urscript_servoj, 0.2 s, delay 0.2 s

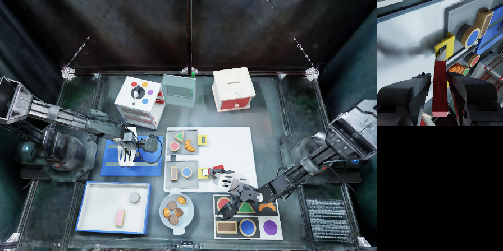R joints 35 11 41 -71 50 11, -62 -99 64, 49 56 -67, 0 76 64, 15. L joints 3 -2 48 1 43 1, 14 227 27, 0 0 -100, 100 1 0, 16. Camera -255 -14 878, 42 1 -91, 1 -100 -1
servoj([0.6048, 0.1858, 0.7170, -1.2435, 0.8663, 0.1949]) # right
rq_move(191) # right
servoj([0.0539, -0.0383, 0.8462, 0.0178, 0.7502, 0.0138]) # left
rq_move(190) # left

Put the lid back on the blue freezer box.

servoj([0.6732, 0.2667, 0.8476, -1.5682, 0.9408, 0.6735]) # right
rq_move(255) # right
servoj([0.0538, -0.0635, 0.8341, 0.0175, 0.7854, 0.0113]) # left
rq_move(255) # left
